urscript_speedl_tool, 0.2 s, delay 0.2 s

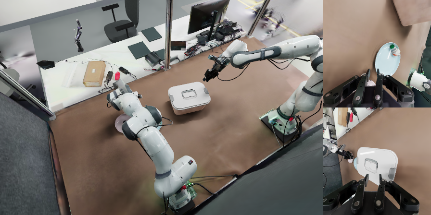R 351 960 833, -50 84 -22, 76 55 34, 36. L -187 1193 640, 41 83 -37, 69 -55 -47, 23. Camera 1243, 0 86 52, 100 0 0

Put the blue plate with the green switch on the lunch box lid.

speedl(in_tool([0.000, 0.000, 0.000, 0.00, 0.00, 0.00]), a=5) # right
rq_move(145) # right
speedl(in_tool([0.002, -0.001, 0.003, 0.01, 0.00, -0.02]), a=5) # left
rq_move(183) # left
